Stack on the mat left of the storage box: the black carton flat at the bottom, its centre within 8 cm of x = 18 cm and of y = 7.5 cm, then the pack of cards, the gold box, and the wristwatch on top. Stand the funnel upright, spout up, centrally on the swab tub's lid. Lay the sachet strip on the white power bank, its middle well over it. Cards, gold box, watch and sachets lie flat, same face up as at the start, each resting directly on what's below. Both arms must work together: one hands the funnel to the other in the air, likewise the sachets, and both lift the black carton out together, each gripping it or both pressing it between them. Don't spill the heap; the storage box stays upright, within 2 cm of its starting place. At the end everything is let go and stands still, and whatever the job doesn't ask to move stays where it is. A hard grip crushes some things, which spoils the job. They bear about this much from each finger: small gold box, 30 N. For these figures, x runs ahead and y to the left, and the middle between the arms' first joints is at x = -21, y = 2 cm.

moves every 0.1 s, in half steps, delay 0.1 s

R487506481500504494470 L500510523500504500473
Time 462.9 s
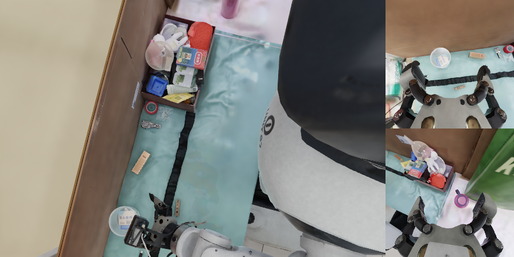C581 R531718388422561486483501598121e634685339 L456746231424557531538501592120e583695185

R471514462499510488470 L500518548501506502473
R462516442498510484479 L499524566502508501483
R459516439499510482495e500500506 L501526572502508499500
R454516436500510484500e493504514 L499526573502510501500
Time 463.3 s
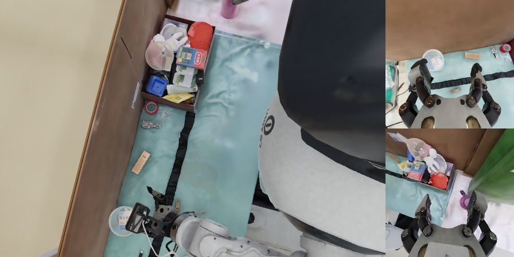C581 R526721382428569492492503600092e634685338 L456750240425557534542502591094e581697187

R471510456499504490500 L500516548502506501500
R471508456497504490500 L500518546500506500500
R465514454500512485500 L499522558501508502500
R452514436500510485500 L500526575502510501500
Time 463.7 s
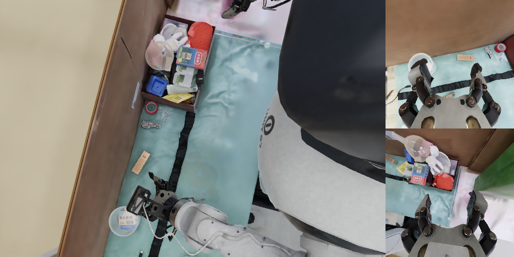C581 R520724373435576497500504600091e632687341 L457754251426556538547501588094e577700191

R467506455498504492500 L500516546
R467506455497504490500 L497520544502504501500
R464516452500510484500 L493532552501506502500
R451512434500508485500e436520571 L495542566500508500500
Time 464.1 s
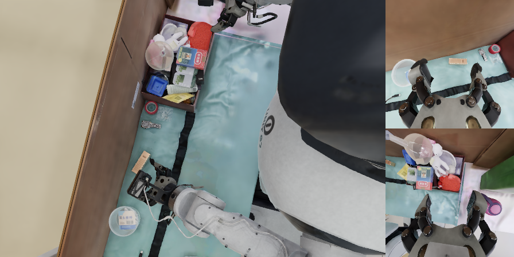C581 R513728364443582501509505600091e625691346 L456759262428555542551501586094e573702195

R466504457498504492500e460500560 L494524539
R473510460500500494500 L488534524
R472520458499506490500 L480552518500502500500
R467520449499504490500 L480558518
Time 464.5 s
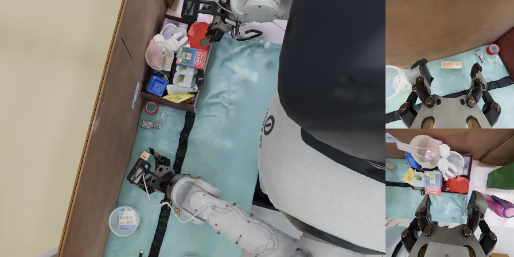C581 R507730355450586504515504599091e615694356 L454766269429555544553501585094e568704199

R472512464e451496549 L485542514
R479512468499500498500e466486549 L492518508
R485516477 L497504503
R487514476
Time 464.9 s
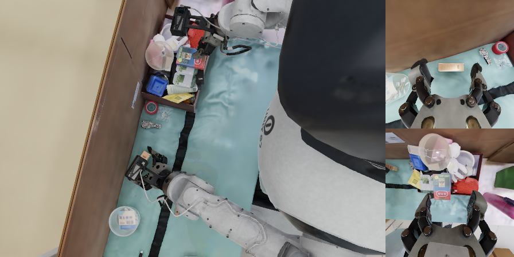C581 R502734347453588504517504598091e606694364 L452773271429555544554501584094e564706202

R490512480e477492523
R491510484499502498500e477486531
R494508491
R494506491
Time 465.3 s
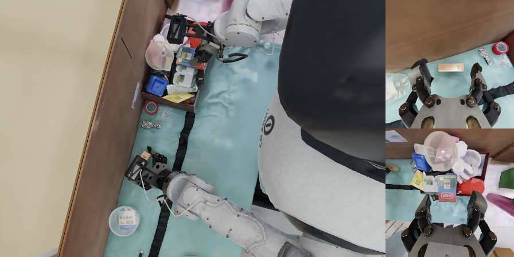C581 R500736344454589505518504598091e602694367 L452773271429555544554501584094e563706202

R496506493
R496506493e485488521
R496506493e483486523
R495504495
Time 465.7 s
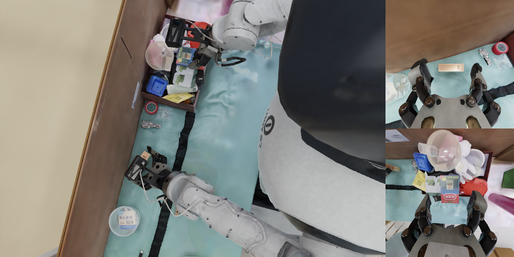C581 R500737342454589504518504598091e600693368 L452773271429555544554501584094e563706202

R497502495
hold
hold
hold
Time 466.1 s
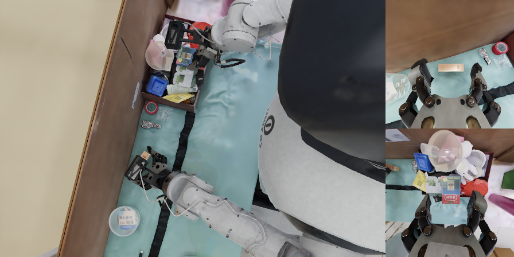C581 R499737342454589505518504598091e599693370 L452773271429555544554501584094e563706202

R497512503501500498500 L501512502
R493522504505500495500 L501522502501502502500
R491532505507502494500 L502536501
R489538505507502494500 L502544499
R494538502 L502542499
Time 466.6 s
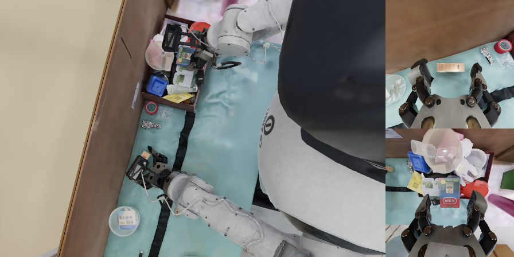C581 R498742343457590508519500598091e596694369 L452778272429554545554501584094e562706203

R496532501 L500534500
R498518501e499498504 L500518500
R504508499e498494507 L499508498
R501500502502498499494 L499500498502500499494
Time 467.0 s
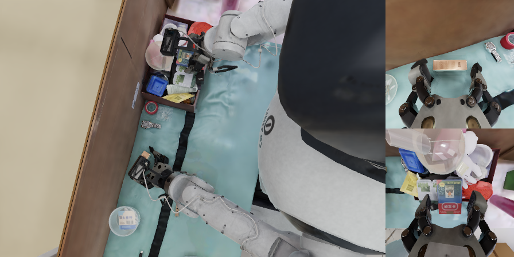C581 R497747343458590509519499598091e595695368 L452783272429554545554501584094e559707204

R498498501502500499494 L499500498502500499494
R500498500500500500488 L499500496500500500488
R500500500500500500488 L499500496498500501488
R500500500500500500488 L499500498498500501488
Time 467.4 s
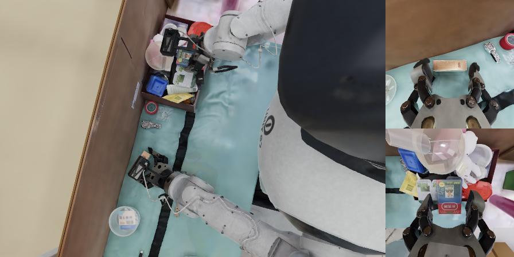C581 R497747343459590509519498598081e595695369 L452783272429554546554500584083e559707204

R500500500500500500488 L499500498500500500488
R500500500500500500488 L500500500500500500494
R500500500500500500488 L500500500500500500494
R500500500500500500488 L500500500500500500494
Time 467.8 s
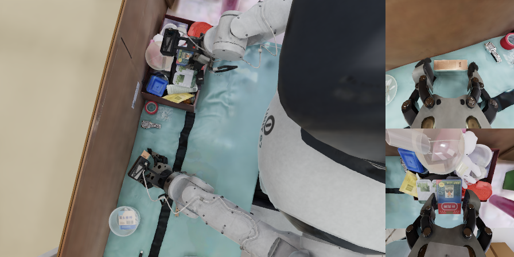C581 R497747343458590510519498598064e595695369 L452783272429554546554501584080e559707204

R500500500500500500488 L500500500500500500504
R500500500500500500488
R500500500500500500494
R500500500500500500494
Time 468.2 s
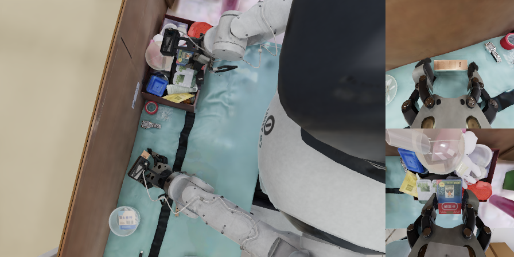C581 R497747343458590510519498598061e595695369 L452783272429554546554501584080e560707204

R503484495500500500494 L506482498
R504466491500498500504 L510462497500502500500
R505464465499490502500 L531458492500512500500
R509472442499484504500 L551466488501522502500
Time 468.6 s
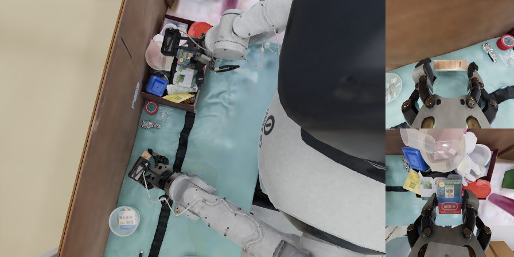C581 R498744341459591509517498598061e594694370 L454779271430554547556501583080e562706201

R512482437497484503500 L554478485500522500500
R511492435496484501500 L555488487500522500500
R510498431496482501500 L557494487500524500500
R514500422496478501500 L560500484500526500500
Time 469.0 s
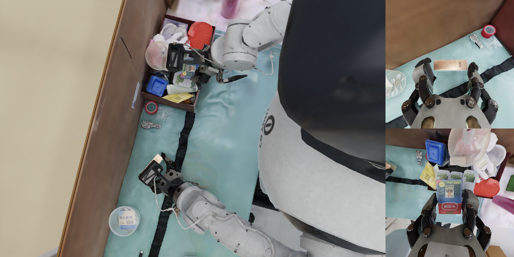C581 R501741329457590503506500600061e594695369 L465775269438554557569501573080e567703191

R507498450499486502500 L537500490500516500500
R508504452497488503500 L537500490500514500500
R510508439497486503500 L550496493502520499500
R516510423496482501500 L560502486500526500500
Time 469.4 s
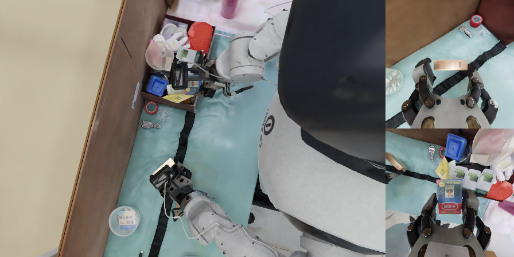C581 R503742318456590497495502600061e593697366 L475775267447554565578501563080e569700183

R509506450498488501500 L537500490500516500500
R507516459498492501500 L539502490500516500500
R509532450498492501500 L553498490502522499500
R516542436498490501500 L564504483500524500500
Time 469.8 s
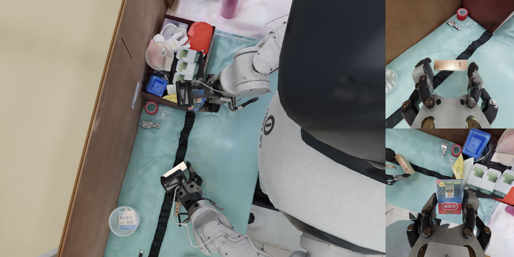C581 R505745307456589492487503599061e592700363 L485775265457554572586501551080e570697176

R512528460 L539502490498514501500
R510536468 L542508488500508500500
R506550467 L558512486500506500500
R515564457 L575522480499506498500
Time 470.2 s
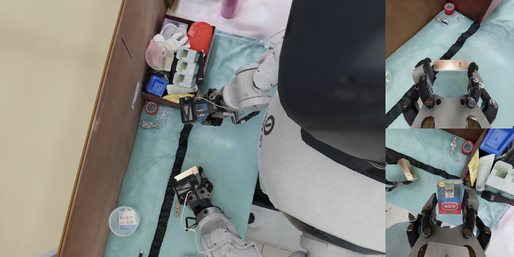C581 R507752298455589490484503599061e593703358 L495775262463553576590502543080e571694171

R511540472 L549514489
R509544481 L519508495
R503558481e520510466
R512568476e523512461
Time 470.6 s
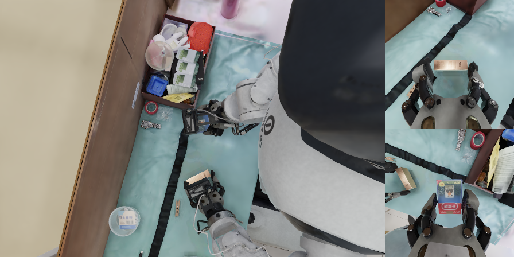C581 R508762293455589490483503599061e594705353 L503778260465554577591501541080e574691169

R510546485
R507538494
R503536495
R503536495
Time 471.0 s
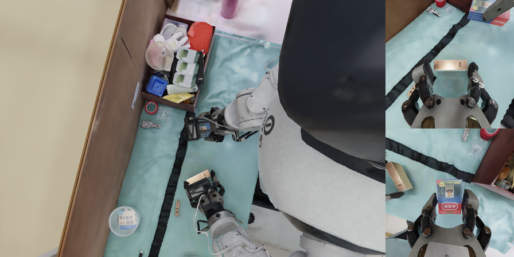C581 R509771290455589490484503599061e597706348 L503778260465554577591501541080e574691169

R501528496
R501524498
R501520498
R501516498
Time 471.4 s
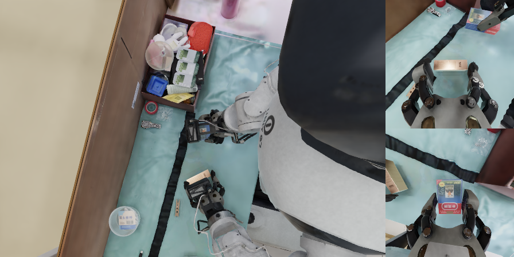C581 R510777290456589490484503599061e597707346 L503778260465554577591501541080e574691169

R501512498
R501510498
R501510498
R501510498
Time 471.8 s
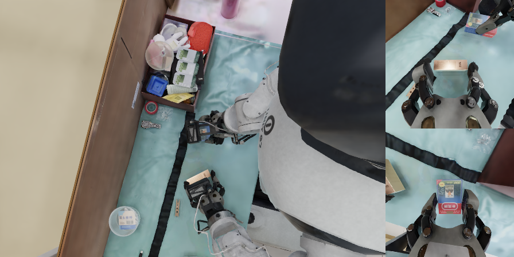C581 R510780289456589490484503599061e597707346 L503778260465554577591501541080e574691169

R501510498
R499506498
hold
hold
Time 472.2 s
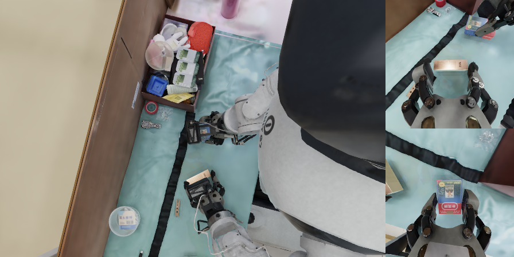C581 R510781289456589490484503599061e597707345 L503778260465554577591501541080e574691169

hold
R498510499 L501512502
R498520499498498501500 L501524502
R498522501 L499524502
R499518502 L499520502
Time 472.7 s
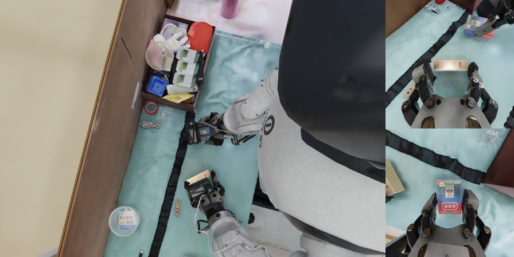C581 R510783289456589488483504598061e597707345 L503781260465554577591501541080e573692169

R498510501 L499510502
hold
R498498501500502500528 L499498502502500501528
R498498499500500500528 L499498502502500501528
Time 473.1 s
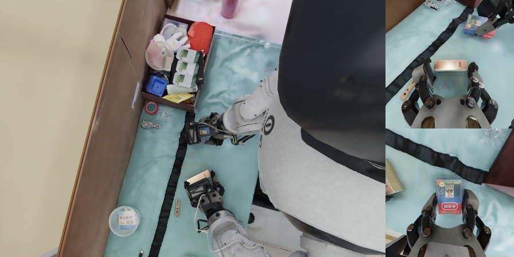C581 R510785289456589489483504598064e597707344 L503783260465554577591501541084e573693170

R498498501500500500520 L500502500500500500519
R498500501500500500505
hold
hold
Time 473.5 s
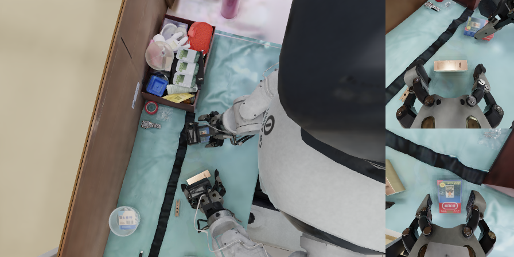C581 R510785289456589488483504598087e597707344 L503783260465553577591501541107e573693170

hold
R500480500 L500482500
R500460500 L498464501
R489428499492492500494 L493438496
R483412498483486498494 L489424491498502501500
R471406506477482500488 L469418477496508499500
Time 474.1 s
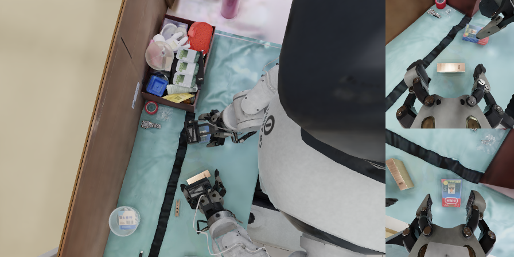C581 R510775288459589483480509597085e596706348 L502774260465554577591501540107e574690167

R469412506475478499488e493486535 L454418467493512498500
R468414511475478499488e487490530 L437420457490514501500
R465414509475480499488 L437422457489516499500
R463412524478478504488 L432424456490514501500
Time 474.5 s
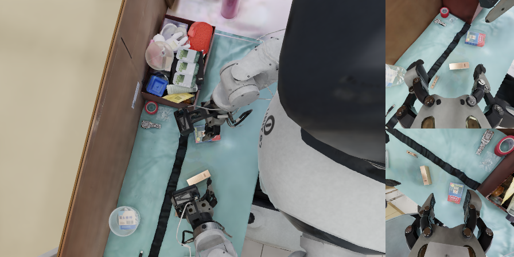C581 R505757288466585460465528589069e594704355 L495760253474559577595499532107e570685160

R462408537480476510488 L430424457490514501500
R469428554490484517493 L458454474494510502500
R476446565498492523500 L478480489497504505500e471484479
R488462557501492520500 Le483484482
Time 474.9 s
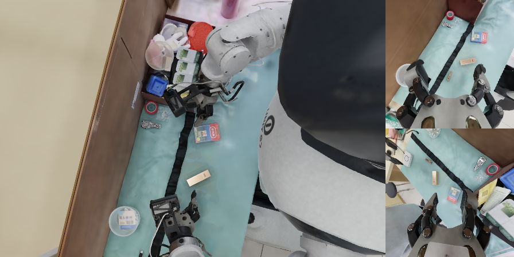C581 R499740297465575445448534579057e593698365 L485749247480563575597501525107e562683154

R494474562506496523500
R494480568510500528500
R501492551509500518500e542470516
R504494553511500518500e542470511
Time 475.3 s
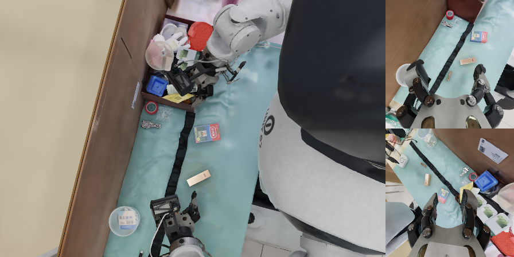C581 R497735308454571447443521579057e600691371 L485749247480563575597501525107e560681152

R498488563511502526500 Le489490489
R503494549509502518500 Le486488487
R507498548509500518500
R502490560511500526500
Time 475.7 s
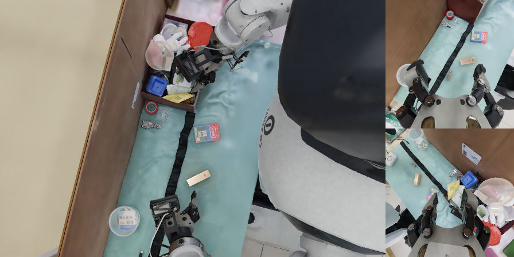C581 R496733319442567452441507581057e607684374 L485749247480563575597501525107e559680151

R505498550509500516500
R505500550509500516500
R500492562511502526500
R503498551509502516500
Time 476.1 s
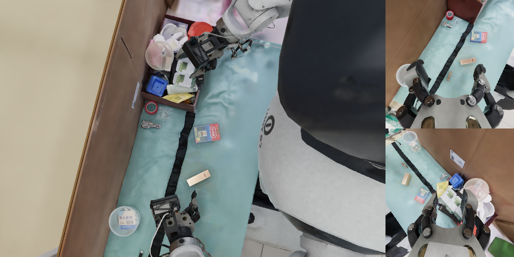C581 R495731330431558457441491581057e614678375 L485749247480563575597501525107e559680151

R506500544508502512500
R500494546509500518500
R502498547509502518500
R503500532505502511500e517502485
